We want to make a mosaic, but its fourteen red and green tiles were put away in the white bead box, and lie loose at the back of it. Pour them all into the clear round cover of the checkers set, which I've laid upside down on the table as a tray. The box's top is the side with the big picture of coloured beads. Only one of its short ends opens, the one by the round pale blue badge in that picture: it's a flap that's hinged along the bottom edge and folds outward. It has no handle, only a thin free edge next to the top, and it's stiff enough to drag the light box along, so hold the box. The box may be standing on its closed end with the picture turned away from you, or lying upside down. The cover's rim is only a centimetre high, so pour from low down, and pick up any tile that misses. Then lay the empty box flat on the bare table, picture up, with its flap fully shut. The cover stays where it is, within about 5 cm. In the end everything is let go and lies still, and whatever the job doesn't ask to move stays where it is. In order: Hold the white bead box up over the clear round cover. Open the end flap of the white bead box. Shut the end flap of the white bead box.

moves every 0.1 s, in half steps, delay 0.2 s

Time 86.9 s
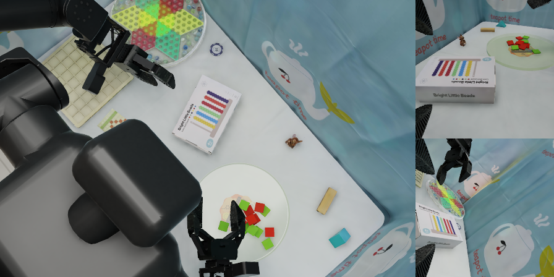C582 R507817266498513599581559494095e495746148 L478835331569562462445579528094e381735337

done
